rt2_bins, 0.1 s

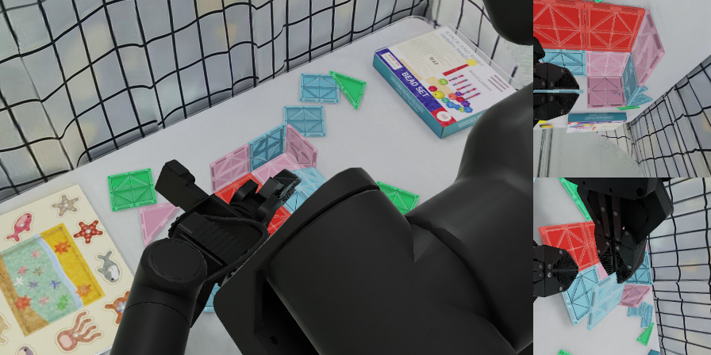R 364 -3 21, 85 -25 -46, -28 -96 -1, 0. L 410 -13 77, 40 -81 -42, 0 -46 89, 6. Camera -108 381 872, 53 -36 -77, -56 -83 0

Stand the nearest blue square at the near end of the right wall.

0 128 128 128 128 128 128 255 129 128 126 127 128 128 255
